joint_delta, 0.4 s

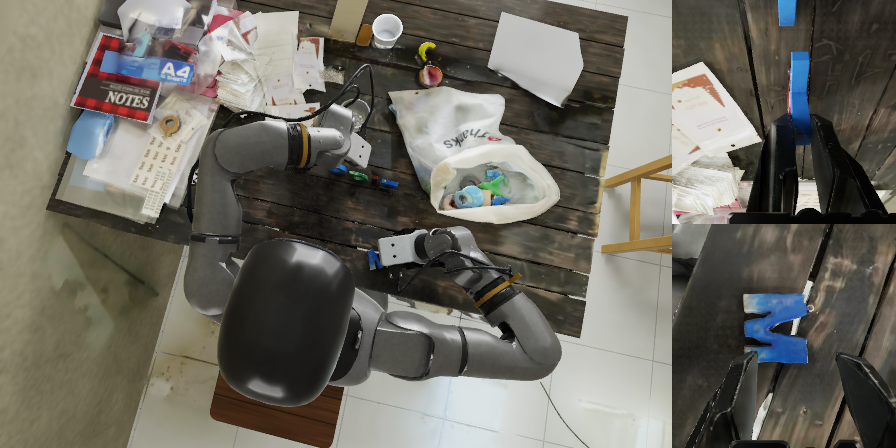R joints -22 -80 41 -34 13 8 59, 152 -121 39, -12 45 -89, 92 38 7, 45. L joints -107 29 -102 8 -27 68 -74, 295 83 91, -2 26 -97, -100 0 2, 9. Camera 60 -26 800, 15 4 -99, 26 -97 0

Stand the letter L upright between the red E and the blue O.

R501512512508518524519501 L500499495502493503521491
